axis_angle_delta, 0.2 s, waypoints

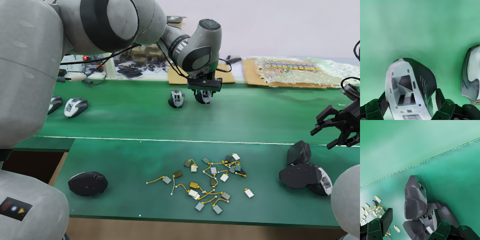R 384 -409 97, -5 53 -85, -41 -79 -47, 66. L 691 -45 41, 25 -2 -97, 11 99 1, 72. Camera -128 25 647, 73 3 -68, 4 -100 0

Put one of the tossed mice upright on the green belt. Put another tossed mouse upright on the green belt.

right position: 0.1 0.7 -1.5; rotation: -0.94 0.35 0.01 2.0
left position: 0.0 0.0 -0.7; rotation: -0.75 0.56 0.35 0.3; gripper: 3.2
